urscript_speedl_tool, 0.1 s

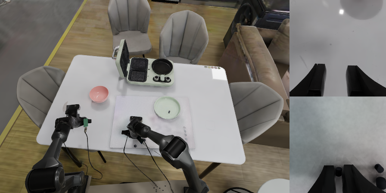R -26 1008 384, 1 99 12, 99 0 -10, 7. L -338 886 425, -4 88 47, 100 1 8, 23. Camera 1029, 2 83 56, 100 -3 0

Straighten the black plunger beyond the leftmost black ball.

speedl(in_tool([0.006, 0.000, 0.001, -0.01, 0.00, 0.07]), a=5) # right
rq_move(189) # right
speedl(in_tool([0.000, 0.000, 0.000, 0.00, 0.00, 0.00]), a=5) # left
rq_move(184) # left
